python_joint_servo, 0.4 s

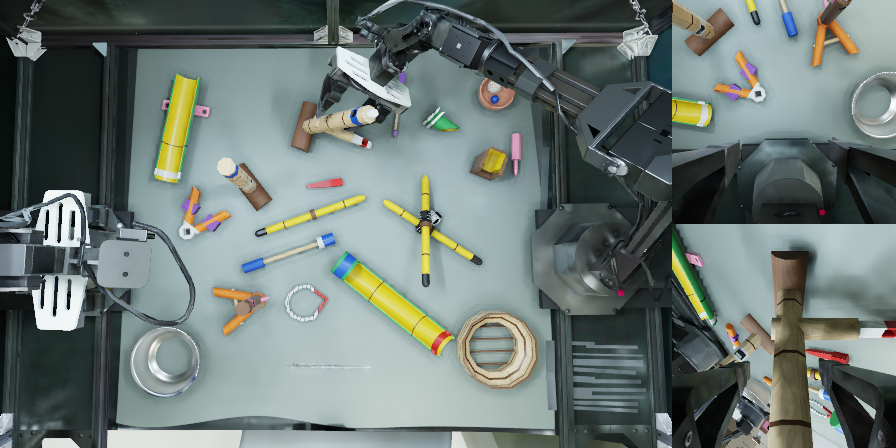R joints -45 27 -2 50 60 28, 239 -3 106, -34 61 -72, -23 -79 -57, 54. L joints 0 -36 24 -1 94 0, 4 289 266, -1 -13 -99, -100 2 0, 61. Camera 3 -2 854, 7 0 -100, 0 -100 0
right.servo_j([-0.785, 0.464, -0.029, 0.878, 1.050, 0.496])
right.gripper.move(0.054)
left.servo_j([0.001, -0.637, 0.425, -0.011, 1.647, 0.008])
left.gripper.move(0.061)

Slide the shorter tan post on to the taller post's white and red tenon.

right.servo_j([-0.784, 0.476, -0.027, 0.879, 1.048, 0.495])
